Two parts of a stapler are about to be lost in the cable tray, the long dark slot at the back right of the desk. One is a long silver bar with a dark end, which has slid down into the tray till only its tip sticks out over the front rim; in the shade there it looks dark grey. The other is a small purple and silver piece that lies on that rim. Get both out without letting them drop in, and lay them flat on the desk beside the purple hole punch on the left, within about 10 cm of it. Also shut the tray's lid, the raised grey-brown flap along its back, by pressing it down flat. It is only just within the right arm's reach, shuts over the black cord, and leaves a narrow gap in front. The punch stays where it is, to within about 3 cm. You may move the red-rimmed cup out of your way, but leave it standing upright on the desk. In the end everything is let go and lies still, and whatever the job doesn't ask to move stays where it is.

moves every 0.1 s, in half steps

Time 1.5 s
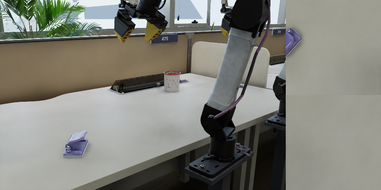C515 R589514559466587536575502566095 L490514460463586535572502569094

R483512521505502504500
R465524542509504506500
R438542577515508512489
R413552605521512517489
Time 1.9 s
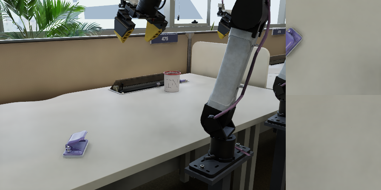C515 R585519565465586539576501565087 L490514460463586535572502569094

R396558629528516520487
R387556641533518524492
R384546648538520528488
R383540649540520531492
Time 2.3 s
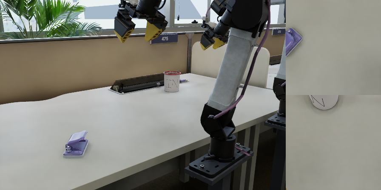C515 R569533583462579548580501561071 L490514460463586535572502569094

R390532639539518530490
R400526628536516529494
R422512599531514525494
R440502576526512521500
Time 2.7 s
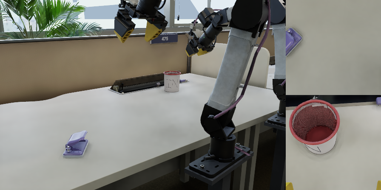C515 R557542600459568560583501556061 L490514460463586535572502569094

R461488547520508516500
R475484528513506513500
R485486517508504509500
R489492512506504506500
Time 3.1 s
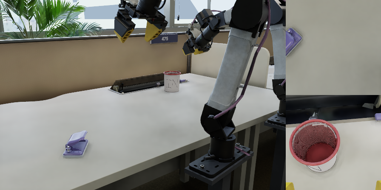C515 R554540603457563565584502554061 L490514460463586535572502569094

R491496508505502504500
R491498508
R492500505
R494504502
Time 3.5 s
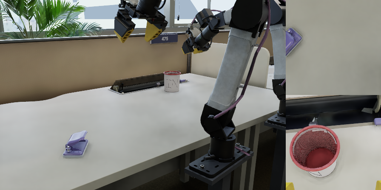C515 R553540604457561566585502553061 L490514460463586535572502569094

R496504501
hold
hold
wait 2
R482516505495496496500
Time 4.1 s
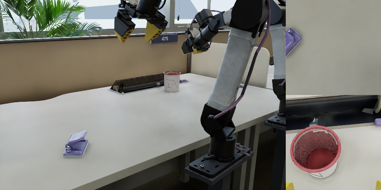C515 R552540604457561566585502553061 L490514460463586535572502569094

R461532509490492492500
R438548515485488488495
R426556515481484486495
R430554510480482484490
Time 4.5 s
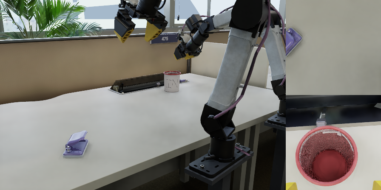C515 R542548609457567561582501557054 L490514460463586535572502569094

R435552507480482484493
R443548501480482484493
R448546498481482486500
R456544495481482486495
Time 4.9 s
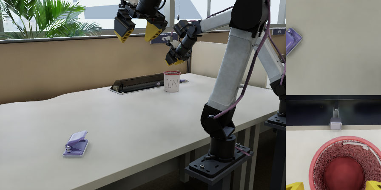C515 R531556612458573553579501561045 L490514460463586535572502569094

R464546493481484486500
R473546492485486488500
R479548490486488490500
R486552490490490492500
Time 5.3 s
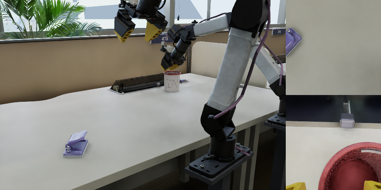C515 R527563614459578548577501564043 L490514460463586535572502569094

R486550497492492496500
R487546499495492496500
R485542503497492499500
R487524502498492501500
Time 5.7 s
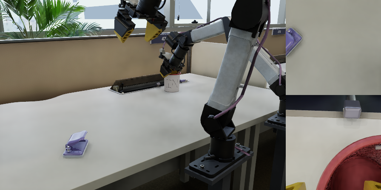C515 R526572614461580545577501564043 L490514460463586535572502569094

R488506500501494502500
R492498498499494503495
R493498497498494501495
R495500496498494501490
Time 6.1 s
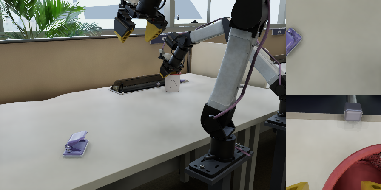C515 R525572614460580546576501565037 L490514460463586535572502569094

R495500496498494501490
R495500496498494501490
R496500498500496500490
R499500498500498500490
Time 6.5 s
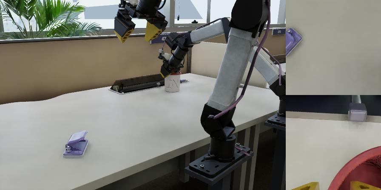C515 R525572614459580544575502566023 L490514460463586535572502569094

R500500500500498500490
R500500500500500500491
R500500500500500500492
R500500500500500500493
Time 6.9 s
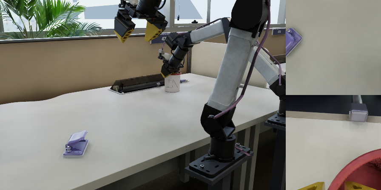C515 R524572614459580544575502567014 L490514460463586535572502569094

R500500500500500500495
R501500502500500500495
R500484500500500500505
R500466500
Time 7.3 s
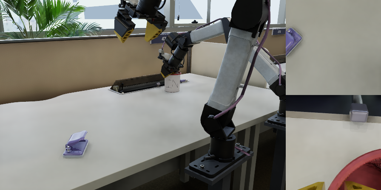C515 R524571614459580544574502567014 L490514460463586535572502569094

R503456501
R503454501
R505470497
R507484496
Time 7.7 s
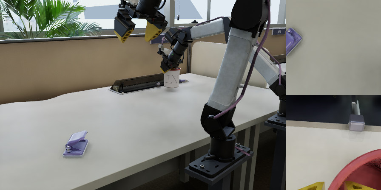C515 R524566614458579544574502567014 L490514460463586535572502569094

R507494496
R505494497
R504490499
R503490501
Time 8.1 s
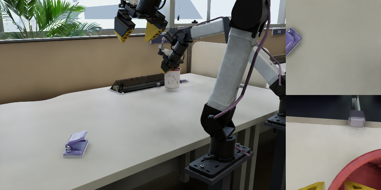C515 R524566614459580544574502567014 L490514460463586535572502569094

R503490501
R501490502
R501490502
R501490502
R501492502
R501492502
R501492502
R526492514500506500500
R551492526500512500500
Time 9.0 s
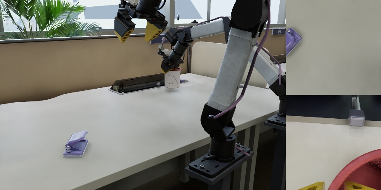C515 R525566614459580543575502567014 L490514460463586535572502569094

R585492542500518500500
R619492561503526501500
R637480573504530502500
R635470578508530504500
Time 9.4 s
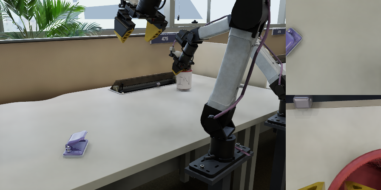C515 R543569622467583545582502557014 L490514460463586535572502569094

R627466577509528506500
R623472570509528506500
R622478566507526503500
R627484565506528501500
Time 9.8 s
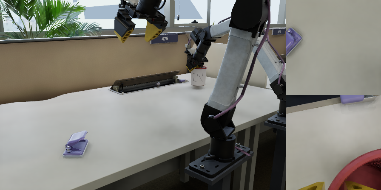C515 R564567634474581552590502543014 L490514460463586535572502569094

R628484564506528501500
R629484566506528501500
R626482568506526501500
R622486568504526502500
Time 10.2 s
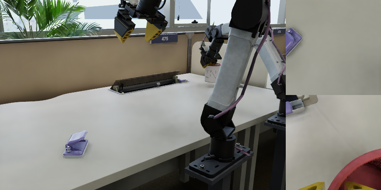C515 R585563645481579559596502528014 L490514460463586535572502569094

R601508556500522500500
R582540537493518497500
R549568513489510498500
R527576504489506498500
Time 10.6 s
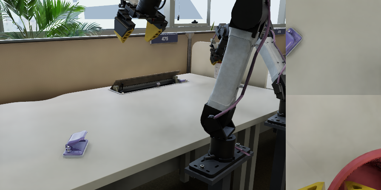C515 R599562652487578561598502519014 L490514460463586535572502569094

R509572499492502498500
R504572499494502499500
R503564501
R503554501
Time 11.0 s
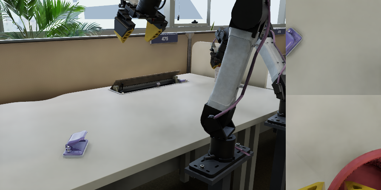C515 R599567651487579560598502519014 L490514460463586535572502569094

R502540503497502499528
R503536501497502499529
R502538499494502499517
R502540496494502499500
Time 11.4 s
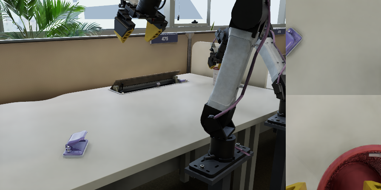C515 R599567652487578561598502519042 L490514460463586535572502569094

R504540495493500500500
R504534495493500500500
R502522496
R499506498
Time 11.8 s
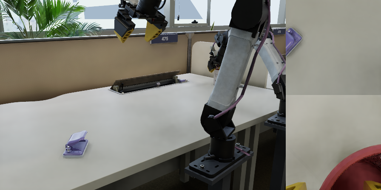C515 R599572652487580559598502519042 L490514460463586535572502569094

hold
hold
hold
R501472497
R501444494
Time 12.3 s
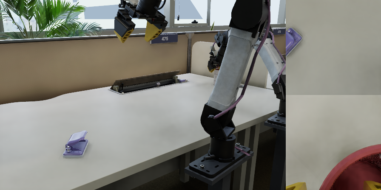C515 R599571651487580559598502519042 L490514460463586535572502569094

R501418494
R499400496
R472414483503496501500
R445436467500490500500
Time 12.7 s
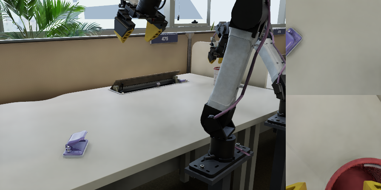C515 R598560652487578561598502519042 L490514460463586535572502569094

R404470448500482500500
R366470438507476503500
R345466435513472506500
R341446447523472509500
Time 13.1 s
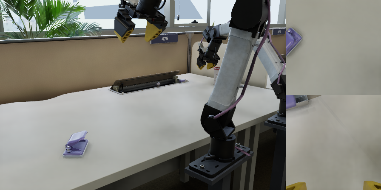C515 R578567641480582553594502533042 L490514460463586535572502569094

R348430461529474515500
R354428467532478515500
R358436466529478515500
R357444465526478514500
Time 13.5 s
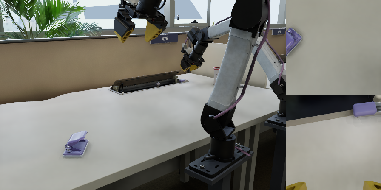C515 R553566632468578554588502548042 L490514460463586535572502569094

R368460467527482516500
R381482473525488517500
R396508477523492516500
R405520483523496516500
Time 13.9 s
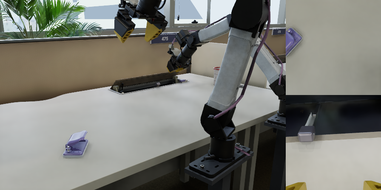C515 R534567625458571557582502557042 L490514460463586535572502569094

R421520492520498516500
R436522497518500512500
R462506504514502510500
R481488510511504509500
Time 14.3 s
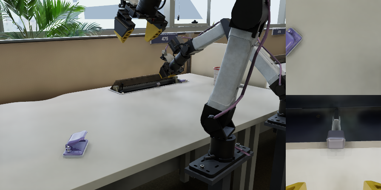C515 R525574622454567559580502560042 L490514460463586535572502569094

R492478513508504509500
R494478513507504507500
R497482509506504506500
R497484509505504504500
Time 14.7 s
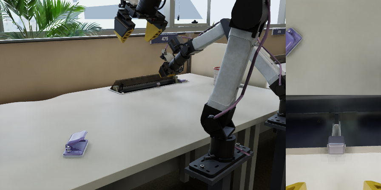C515 R524573623454565561581502559042 L490514460463586535572502569094

R498486508505502504500
R499488506
R498490504
R500494500
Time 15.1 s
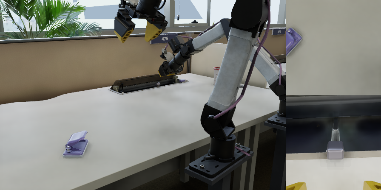C515 R524572624453563562581502559042 L490514460463586535572502569094

R500496500
R502496499
hold
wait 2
R500496500
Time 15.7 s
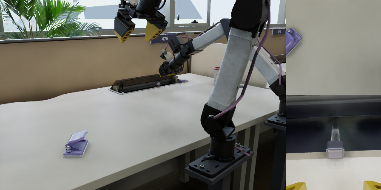C515 R524572624453563562581502559042 L490514460463586535572502569094

R500494500
R500494500
R500494500
R487514516
R476536533504500502500
R464556547505500504500
R462584551504500502500
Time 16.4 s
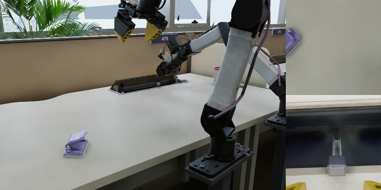C515 R520574629452560564581502559042 L490514460463586535572503569094

R468590545
R471576540503500501500
R479548530
R487530523
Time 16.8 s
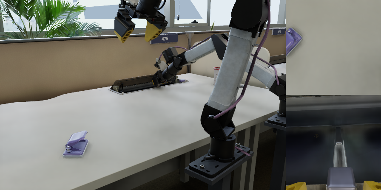C515 R515585634451559564581502559042 L490514460463586535572503569094

R492522520
R494526516
R497534514
R499544510497500495500
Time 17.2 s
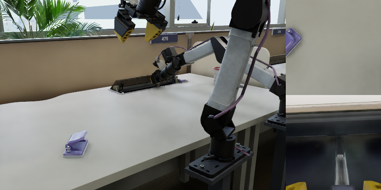C515 R513584636450556566581503559042 L490514460463586535572503569094

R501548509494500494500
R503548508494500494500
R505542504494500494500
R508536502494500494500
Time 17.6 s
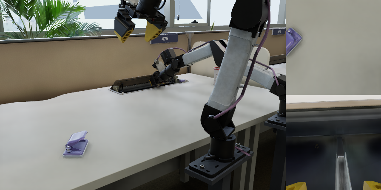C515 R512586637450557566581503559042 L490514460463586535572503569094

R508532502496500493494
R508530502497500495494
R507530503497500495487
R508530502497500495487
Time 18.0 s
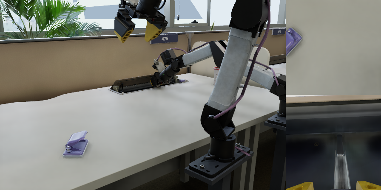C515 R513587637450557565581503559032 L490514460463586535572503569094

R506522501498500497487
R504512499498500497487
R502504499499500498488
R499504498499500498489
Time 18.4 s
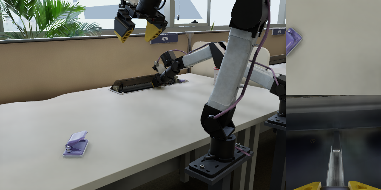C515 R513589638451558565581502558020 L490514460463586535572503569094

R501504497499500498494
R501504497499500498494
R504484492500500500494
R508464487500500500504
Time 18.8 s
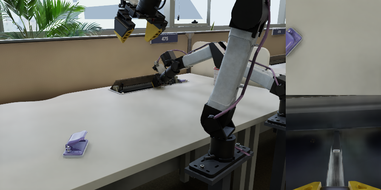C515 R513589638452558565581502558020 L490514460463586535572503569094

R515454478
R521442470
R529432457501500502500
R535424448505500504500
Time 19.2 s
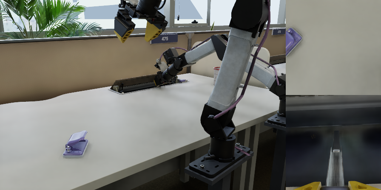C515 R517585633452558565581502558020 L490514460463586535572503569094

R542416436509500506500
R546410431511500509500
R552402423512500511500
R555394416515500512500
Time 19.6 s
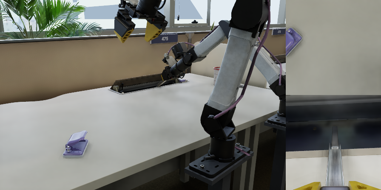C515 R527575623451556567581502558020 L490514460463586535572503569094

R552388415516500513500
R548382416517500515500
R533390430517500515500
R523396444517500515500
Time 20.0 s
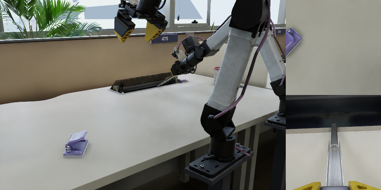C515 R536566610451554568581501558020 L490514460463586535572503569094

R507414471517500515500
R498428487515500516500
R492436496514500515500
R491440497514500515500
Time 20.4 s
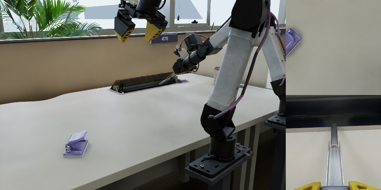C515 R538564607450553569581501558020 L490514460463586535572503569094

R491438497513500513500
R491438497513500513500
R491442497513500513500
R492454498509500511500
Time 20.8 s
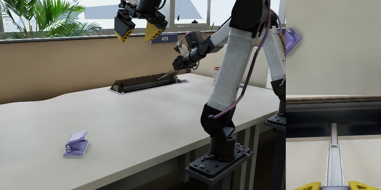C515 R537558607448547571581501558020 L490514460463586535572503569094

R496476501504500507500
hold
R502510499
R502510499
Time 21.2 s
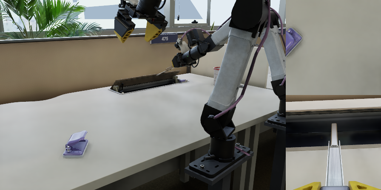C515 R536555607447544572581502558020 L490514460463586535572503569094

R502510499
R502510499
R502510499
R502510499
R502510499
R502510499
R502510499
R486510476499492498500
R471512449499486498500
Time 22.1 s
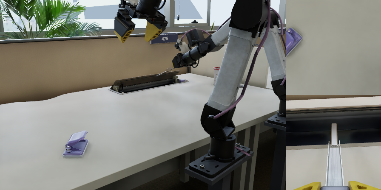C515 R536557606447546571581502559020 L490514460463586535572503569094

R445510409499474498500
R421494380504466502500
R407472362507458507500
R401460357509456511500
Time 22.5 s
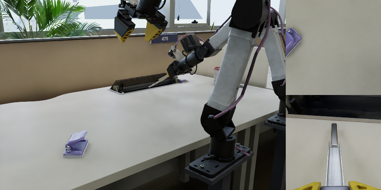C515 R525563586438551560570502571020 L490514460463586535572503569094

R402458359509456511500
R403464360509456511500
R405470356507456510500
R407474355505456508500
